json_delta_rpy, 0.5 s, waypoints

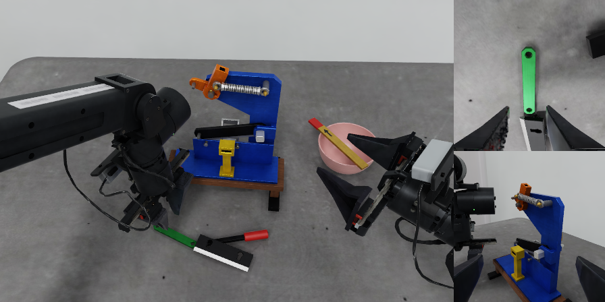R 319 -165 213, 66 75 1, 75 -66 -1, 79. L 321 85 57, -10 -15 -98, 88 -48 -2, 31. Camera -39 -9 618, 67 0 -74, 0 -100 0

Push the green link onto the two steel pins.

{"right": {"position": {"x": 0.1, "y": 0.2, "z": -0.3}, "rotation": {"roll": 0.0, "pitch": 0.3, "yaw": 0.1}, "grip": 0.90}, "left": {"position": {"x": -2.5, "y": -6.2, "z": -45.9}, "rotation": {"roll": 0.5, "pitch": -0.5, "yaw": 0.0}, "grip": 0.33}}
